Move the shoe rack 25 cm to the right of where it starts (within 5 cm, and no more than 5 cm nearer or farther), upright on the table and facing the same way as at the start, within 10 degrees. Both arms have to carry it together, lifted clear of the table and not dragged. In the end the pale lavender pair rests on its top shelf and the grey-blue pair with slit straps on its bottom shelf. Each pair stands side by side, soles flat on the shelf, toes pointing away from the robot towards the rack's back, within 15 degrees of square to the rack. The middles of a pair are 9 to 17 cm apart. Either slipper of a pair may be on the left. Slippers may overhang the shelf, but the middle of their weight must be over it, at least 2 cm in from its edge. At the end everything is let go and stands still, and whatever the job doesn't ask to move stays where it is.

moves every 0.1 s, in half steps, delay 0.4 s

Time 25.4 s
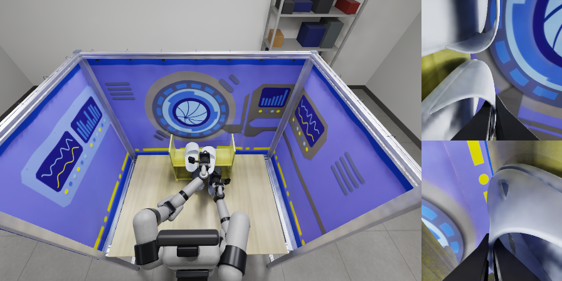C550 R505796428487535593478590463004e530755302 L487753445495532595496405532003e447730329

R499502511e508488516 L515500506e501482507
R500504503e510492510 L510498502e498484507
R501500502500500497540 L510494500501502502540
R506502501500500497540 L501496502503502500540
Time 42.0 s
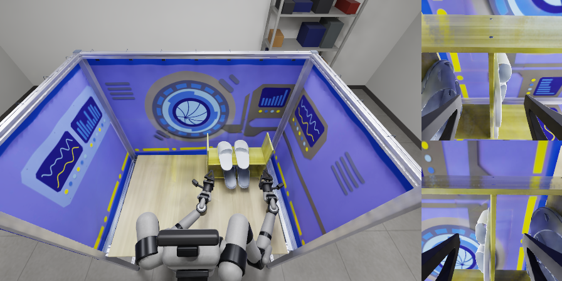C550 R591767406497499600500600501069e557752281 L502767405523500597500400500069e438755294

hold
hold
hold
hold
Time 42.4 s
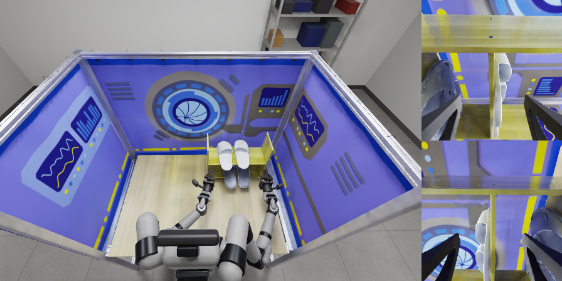C550 R591767406497499600500600501069e557752281 L502767405523500597500400500069e438755294

done
